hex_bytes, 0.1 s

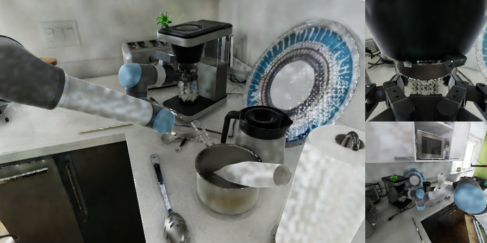R 12 368 964, 68 26 69, 71 1 -70, 71. Camera 534, -1 52 85, 100 3 0

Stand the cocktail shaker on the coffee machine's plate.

7FD7F980080080080000B
